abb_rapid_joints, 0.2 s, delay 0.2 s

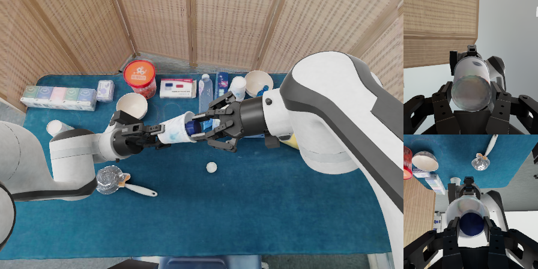R joints 24 -8 -11 -131 66 112 18, 455 44 366, -8 86 -50, -100 -9 1, 35. L joints 25 26 -6 -136 -88 60 24, 451 125 314, 10 -86 50, -6 50 86, 55. Camera 249 16 858, 36 4 -93, 13 -99 1
T_ROB_R: MoveAbsJ [24.2,-7.7,-11.1,-131.2,66.1,112.5,18.5], vmax, fine, tool0;
T_ROB_R: g_MoveTo 35.4;
T_ROB_L: MoveAbsJ [24.6,26.2,-5.8,-135.9,-87.8,59.9,23.9], vmax, fine, tool0;
T_ROB_L: g_MoveTo 54.7;

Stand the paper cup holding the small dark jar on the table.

T_ROB_R: MoveAbsJ [24.2,-5.4,-11.2,-129.7,66.4,111.9,16.8], vmax, fine, tool0;
T_ROB_R: g_MoveTo 48.2;
T_ROB_L: MoveAbsJ [24.5,25.9,-5.7,-136.1,-87.8,60.0,23.6], vmax, fine, tool0;
T_ROB_L: g_MoveTo 54.9;
